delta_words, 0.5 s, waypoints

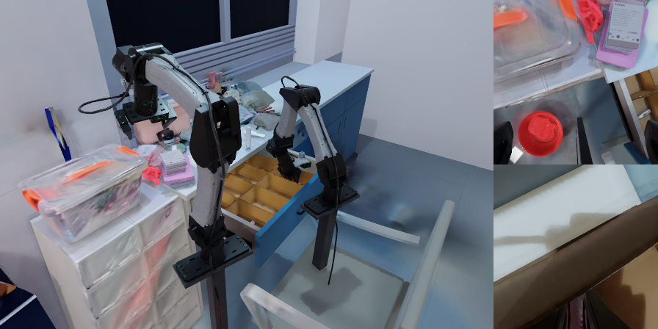R 217 841 1168, 39 91 10, 43 -9 -90, 14. L -282 394 803, -24 89 38, 82 -2 57, 98. Camera 702, 0 54 84, 100 0 0

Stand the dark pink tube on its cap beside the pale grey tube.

R left 5 up 96 near 12 tipnear 6 cw 18 tipleft 21 close 14 L right 0
